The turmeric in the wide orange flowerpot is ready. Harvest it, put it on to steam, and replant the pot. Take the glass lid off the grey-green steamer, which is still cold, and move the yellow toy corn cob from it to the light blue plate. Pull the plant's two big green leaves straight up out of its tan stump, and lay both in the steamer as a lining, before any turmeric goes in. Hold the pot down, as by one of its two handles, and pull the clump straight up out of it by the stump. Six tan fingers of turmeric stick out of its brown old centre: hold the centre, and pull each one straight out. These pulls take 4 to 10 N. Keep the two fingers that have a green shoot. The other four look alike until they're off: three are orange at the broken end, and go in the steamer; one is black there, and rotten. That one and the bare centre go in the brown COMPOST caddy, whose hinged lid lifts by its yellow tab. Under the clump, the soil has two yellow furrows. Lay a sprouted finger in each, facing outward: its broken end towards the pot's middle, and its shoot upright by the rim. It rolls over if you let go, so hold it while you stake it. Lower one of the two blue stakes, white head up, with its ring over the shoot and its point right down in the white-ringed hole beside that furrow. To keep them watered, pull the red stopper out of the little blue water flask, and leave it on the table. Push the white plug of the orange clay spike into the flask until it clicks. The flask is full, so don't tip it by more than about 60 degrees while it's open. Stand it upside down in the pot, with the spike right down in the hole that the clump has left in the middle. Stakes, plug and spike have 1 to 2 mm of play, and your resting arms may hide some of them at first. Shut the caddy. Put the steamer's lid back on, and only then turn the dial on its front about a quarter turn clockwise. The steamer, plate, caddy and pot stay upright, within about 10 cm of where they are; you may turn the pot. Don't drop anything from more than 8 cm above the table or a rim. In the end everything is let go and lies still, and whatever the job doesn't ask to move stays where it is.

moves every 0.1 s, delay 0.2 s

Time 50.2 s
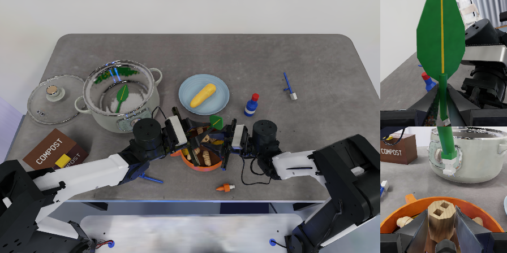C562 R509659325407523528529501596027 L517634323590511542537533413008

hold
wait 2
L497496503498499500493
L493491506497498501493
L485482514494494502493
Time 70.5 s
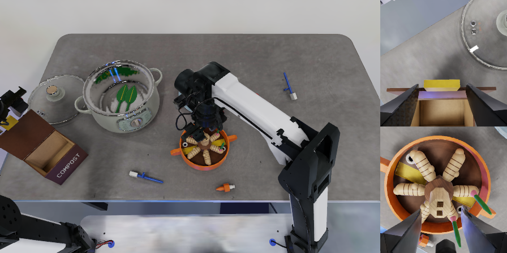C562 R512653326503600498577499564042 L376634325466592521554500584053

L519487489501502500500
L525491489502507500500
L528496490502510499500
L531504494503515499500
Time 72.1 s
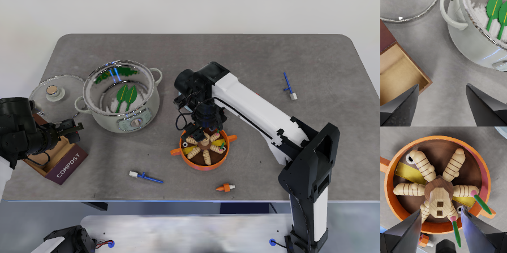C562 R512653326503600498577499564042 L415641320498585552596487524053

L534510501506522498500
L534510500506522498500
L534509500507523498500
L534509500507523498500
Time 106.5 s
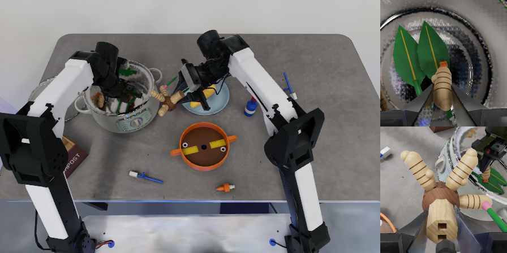C562 R488640349429569485462480590026 L445661365510596528593501464019

L500500500500500500518
L500500500500500500518
L500500500500500500514
hold
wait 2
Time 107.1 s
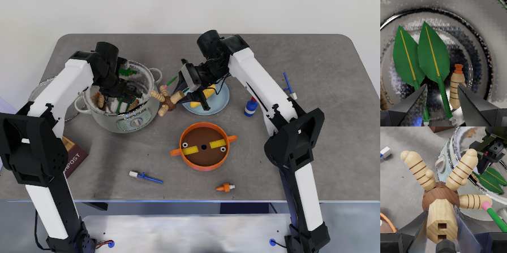C562 R488640349429569485462480590026 L445661365510596528593501464034

hold
L500494499
L499489499
L499477497
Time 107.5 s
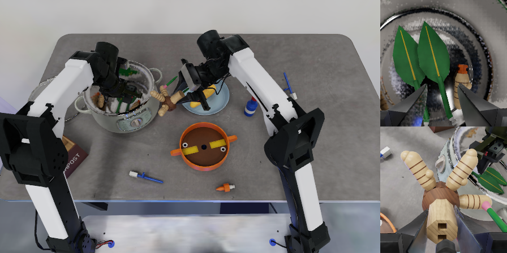C562 R488640349429569485462480590026 L445661365510596528593501464034

L498468495
L500463490501502501500
L503464485503504503500
L508472479505508506500
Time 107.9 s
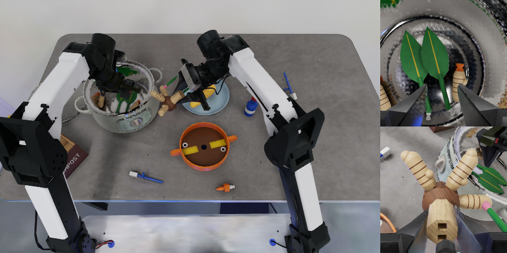C562 R488640349429569485462480590026 L445652365510595529593501463034

L512478476508510509500
L514485474510511511500
L516487475513512511500
L516488475514512511500
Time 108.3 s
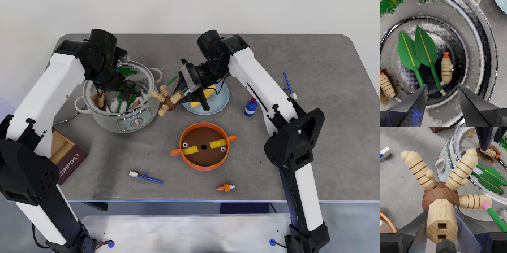C562 R488640349429569485462480590026 L449642356507594534588510454034

L516487476514512511500
L516487476514512512500
L516487476514512512500
L517486476514512511500
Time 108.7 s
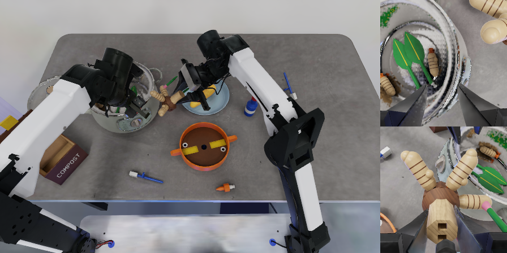C562 R488640349429569485462480590026 L457639345501588547576530442034

L516486476514511511500
L517487477514511511500
L517488478514511511500
L519491487513510509500
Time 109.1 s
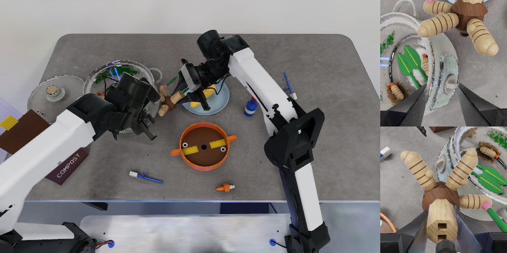C562 R488640349429569485462480590026 L465635335499580560559549436034

L520494496513508507500
L519499507510505505500
L516502513508503503500
L511503514506501502500
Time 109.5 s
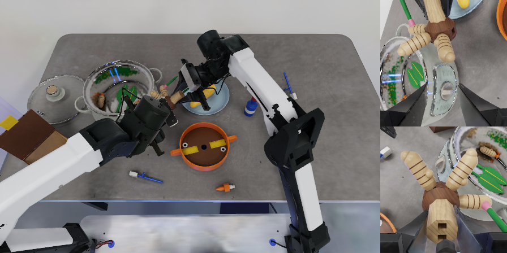C562 R488640349429569485462480590026 L472634330500571570544563436034

L508502513504500500500
L505501512
L503501510
L503500509
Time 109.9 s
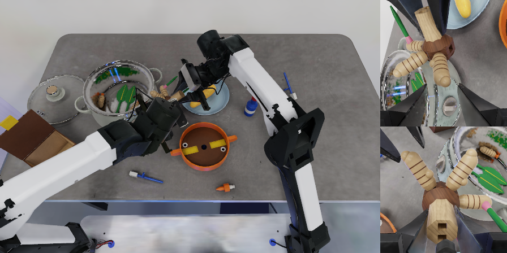C562 R488640349429569485462480590026 L478637334500567574539568439034

L503500508
L503499508
L503499508
L503499507502500499500
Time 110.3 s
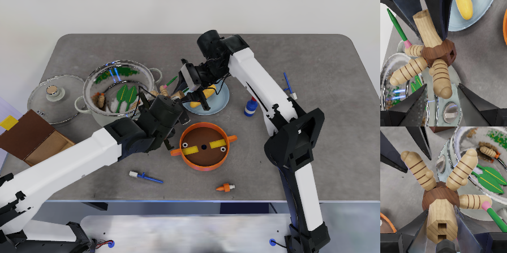C562 R488640349429569485462480590026 L479638337499567575539569439034

L501498505
L500497503
L499498501
L499498501
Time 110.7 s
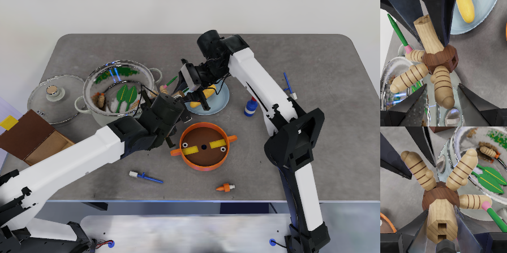C562 R488640349429569485462480590026 L480639339500566575539569439034

L500498501
L500498501
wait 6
L499499500500500500465
L499499500500500500465
L500500500500500500479
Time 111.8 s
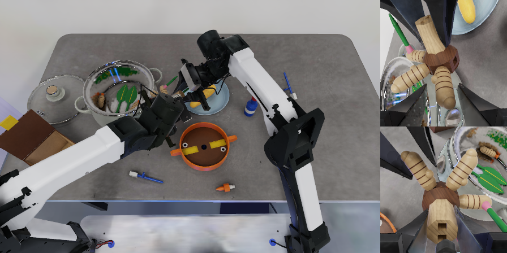C562 R488640349429569485462480590026 L480639339500566576539569440028

L501501500499500500482
L501501500499500500482
L500501500500500500482
L500499498500500501490
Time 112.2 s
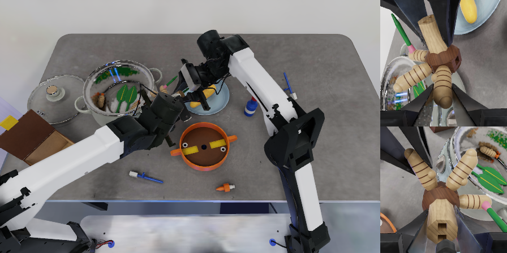C562 R488640349429569485462480590026 L479638339500565576540570440019

L499498496
L496494492498499503490
L494490489497498504490
R502502502 L492486486497497505490
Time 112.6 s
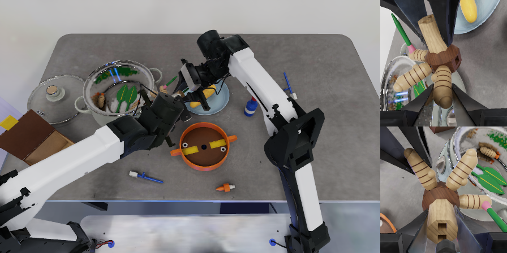C562 R488640349429568485462480590026 L479638339499566575539570440019

R504505505502502498490 L491484484497497506490
R505506506502502497490 L490482483497496506490
L489483484498496506490
R498498497 L489484483498496507490
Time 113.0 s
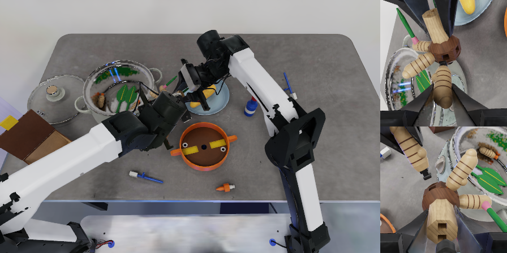C562 R488640349429569486462479590026 L478633335494568573537569438019

R498500497 L489483484498496507490
R498500497 L490484486498496507490
R498500497 L491488488498497506490
R499500498 L493492491498498505490
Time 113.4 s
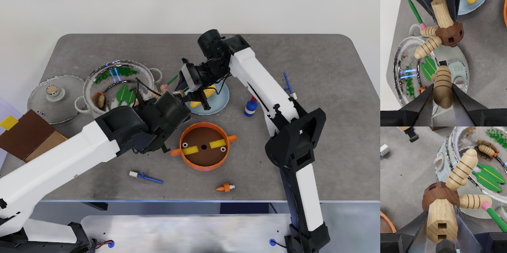C562 R489640350429570487462479590026 L475625329486569571536570438019

L494494494499498504490
L495497496500499503490
L497499498
L497499499
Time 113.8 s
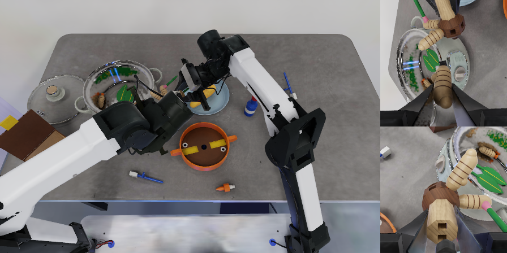C562 R488640349429569486462479590026 L473622326482570569534570437019

L497499499
L498499499
L498499499
L498500500
hold
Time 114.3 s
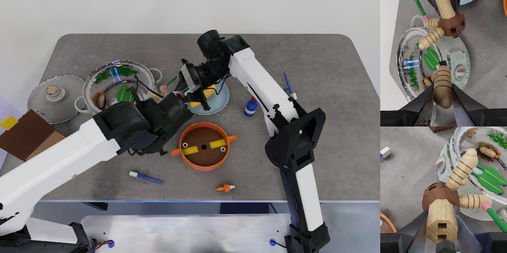C562 R488640349429569486462480590026 L473622325482570569534571438019

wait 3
R500500500507493502490 L496501500499498499490
R500500500514486503490 L492502499499497498490
R500499501527475504490 L485506497498493496490
R500498502536468506490 L480509496496491494490
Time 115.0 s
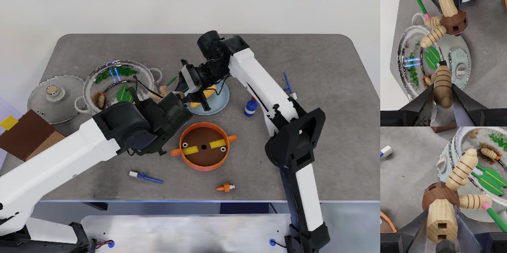C562 R488641349429569485458476588026 L472622325480570569534571438019

R500499502540464506490 L474512495495488492490
R500498502542462507490 L470513494495487490490
R501497501535468506490 L469513493495486489490
R501497501528475504490 L470513493495486489490
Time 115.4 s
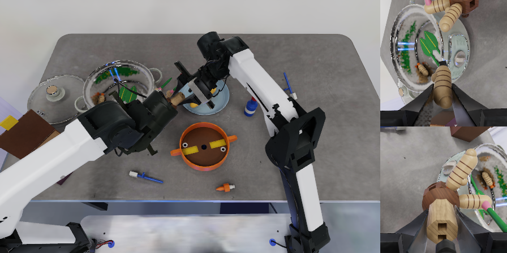C562 R488641349429569485434443549026 L462625324476573564547566441019

R501496502517486502490 L471513494495486489490
R500496503509494500490 L471513494495486489490
R500496503506499499490 L471513495495486489490
R500499503504500498490 L471513495495486489490
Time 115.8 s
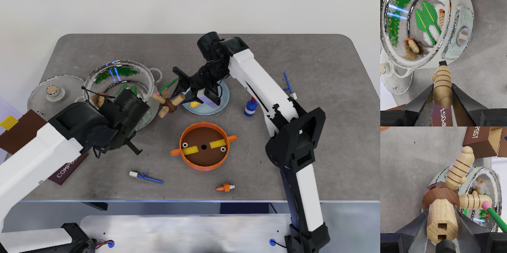C562 R488641349429569486430430512026 L449629321474580555565556449019

R500500503503500498490 L472513495496486489490
R501499502 L472513495496486489490
R501502501 L472513495496486489490
R501502501 L472512495496487489490
